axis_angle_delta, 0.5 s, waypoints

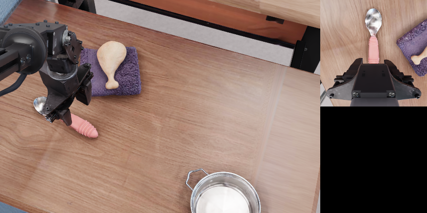R 306 62 65, 0 1 -100, 98 -20 0, 37. Camera 29 -187 620, 50 19 -85, 36 -93 0

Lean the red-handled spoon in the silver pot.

position: 0.2 0.8 -0.8; rotation: -0.36 -0.09 0.93 1.3; gripper: 3.8
